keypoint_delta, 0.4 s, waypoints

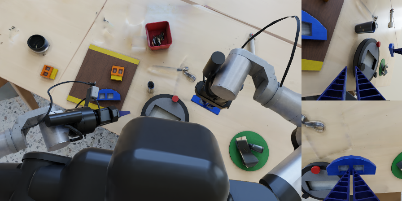R 200 887 184, 0 100 0, 87 0 -50, 8. L -90 919 157, 68 66 31, 67 -73 8, 19. Camera 983, 0 98 22, 100 0 0

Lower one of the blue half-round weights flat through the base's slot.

R397499468506499495493499503 L495465566419580475407546479
